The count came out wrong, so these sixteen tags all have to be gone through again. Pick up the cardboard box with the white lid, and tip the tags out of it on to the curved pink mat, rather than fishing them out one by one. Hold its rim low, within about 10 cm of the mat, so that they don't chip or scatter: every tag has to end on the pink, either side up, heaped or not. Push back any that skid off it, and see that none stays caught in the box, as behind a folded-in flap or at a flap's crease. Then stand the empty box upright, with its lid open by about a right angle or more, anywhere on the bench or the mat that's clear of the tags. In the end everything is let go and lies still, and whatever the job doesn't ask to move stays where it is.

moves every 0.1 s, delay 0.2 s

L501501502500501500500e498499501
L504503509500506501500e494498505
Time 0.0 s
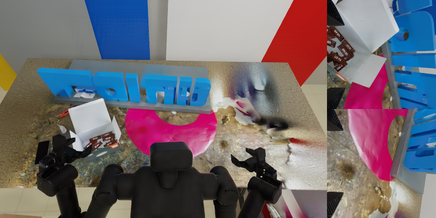C556 R617776359469559575592501538103e583754247 L397744357530559575593499464104e411752257

L508507518500511502500e487495510
L513511526499516502500e481493514
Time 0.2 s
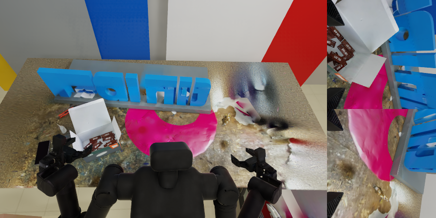C556 R617776359469559575592501538103e583754247 L397744358531559574593499462103e411752257

L517516531499520502500e476490519
L520520534499522502500e474487521
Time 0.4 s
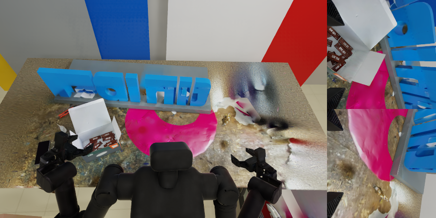C556 R617776359469559575592501538103e583754247 L399746362537560571589500454103e408751259

L522525533498523502500e474485523
L523530529498523502500e474483525
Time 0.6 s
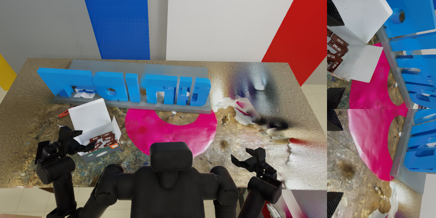C556 R617776359469559575592501538103e583754247 L403749369546561565581502441103e403749263

L522533525498521502500e476482524
L519535519497519502500e477481523
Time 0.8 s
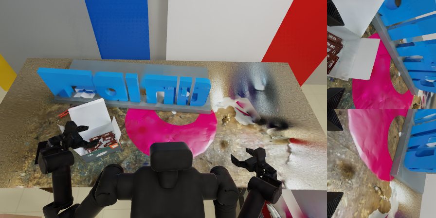C556 R617776359469559575592501538103e583754247 L407754375555562556570502428103e398746267

L514534513496517502500e479480522
L509532508497514502500e483482520
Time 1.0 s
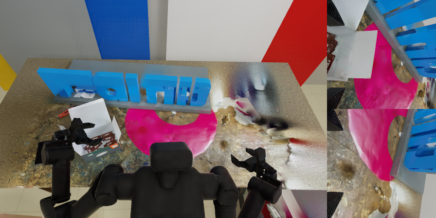C556 R617776359469559575592501538103e583754247 L412761380562563546558502419103e393742271

L505528505498511502500e487485516
L502522502498508501500e490488512
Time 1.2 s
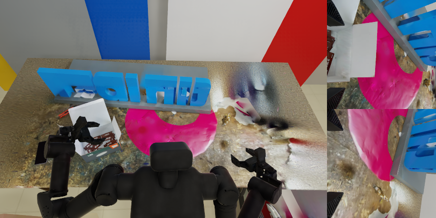C556 R617776359469559575592501538103e583754247 L414768382566565538548501412103e389738275

L500513501498504501500e494492508
L499505501e497496504
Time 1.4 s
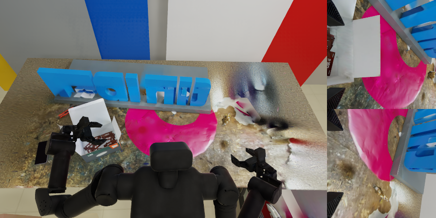C556 R617776359469559575592501538103e583754247 L415773383568566532542501409103e387736278

hold
hold
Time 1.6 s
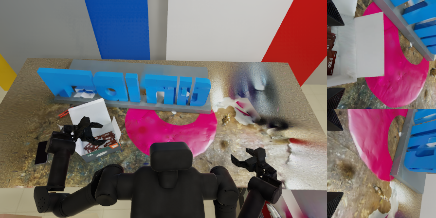C556 R617776359469559575592501538103e583754247 L415775383568567530540500408103e386734279

hold
hold
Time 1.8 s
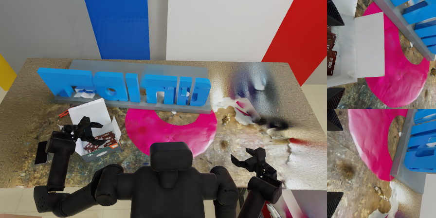C556 R617776359469559575592501538103e583754247 L415775383568567529540500408103e386734279

L504500503501501497479
L508500506503501494479
L511501508503500493460
L513501508503499493460
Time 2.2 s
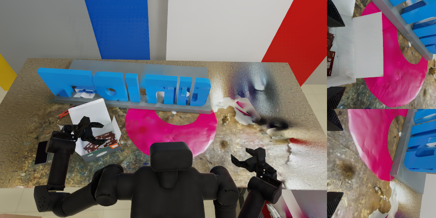C556 R617776359469559575592501538103e583754247 L416775384570565530539500408096e386735280

L513501508503500493470
L511501507502500494485
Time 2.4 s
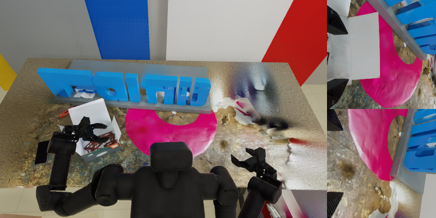C556 R617776359469559575592501538103e583754247 L418775385573561531539500408073e387737281

L512501506500500498489
L514500504500500500493
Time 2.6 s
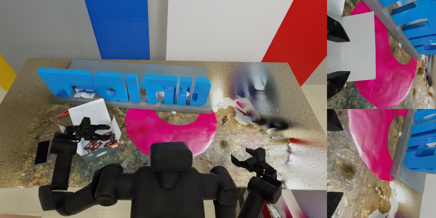C556 R617776359469559575592501538103e583754247 L421776387576557532539500408053e388738281

L515500503500500501495
L515501503
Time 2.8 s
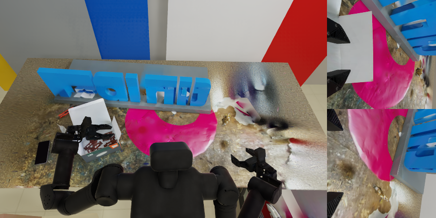C556 R617776359469559575592501538103e583754247 L423776388576556533539500408048e389739282

L510501501
L509503501500501502500
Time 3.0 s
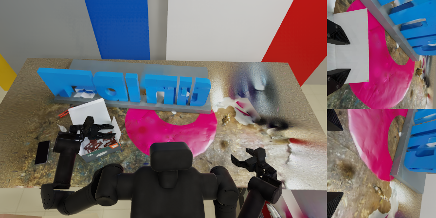C556 R617776359469559575592501538103e583754247 L426776389576556533540500408045e389739282

L511506502499500503500
L514506502499501503500
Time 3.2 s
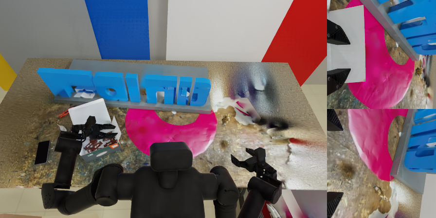C556 R617776359469559575592501538103e583754247 L428776389576557533540500408045e389740283

L512504502499501503500
L510506502499500503500
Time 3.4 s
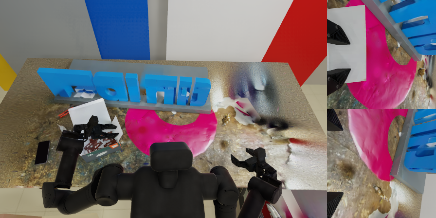C556 R617776359469559575592501538103e583754247 L430778390575558532540500408045e389740283

L510509502499500503500
L510512501499501503500
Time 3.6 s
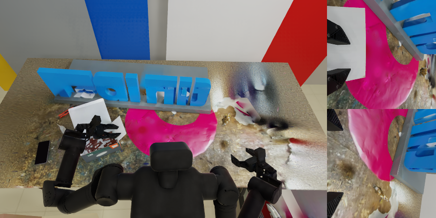C556 R617776359469559575592501538103e583754247 L432779390573560532540500408045e389739284

L508509501499501503500
L507509502499500503500
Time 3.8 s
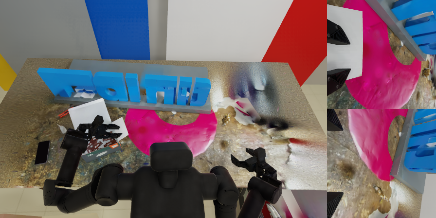C556 R617776359469559575592501538103e583754247 L434781391572562531540500408045e389739285

L508510502499500503500
L509512501499500503500
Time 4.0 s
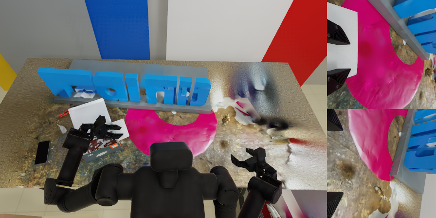C556 R617776359469559575592501538103e583754247 L436783391571564530539500408045e389740286

L507510502499500503500
L494491492501501498500
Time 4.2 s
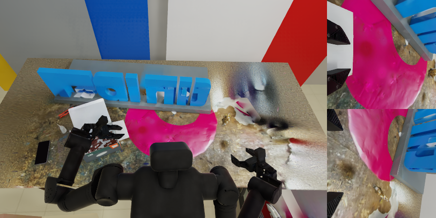C556 R617776359469559575592501538103e583754247 L437785392570565530540500408045e389740286

L482473484503501494500
L473469479503499493500
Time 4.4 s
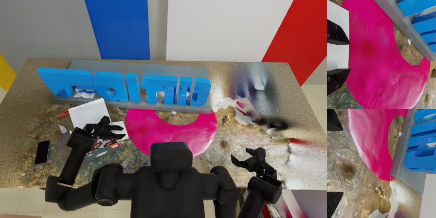C556 R617776359469559575592501538103e583754247 L438786391569566529539500408045e389740286

L474471477502499493500
L483484485501499496500
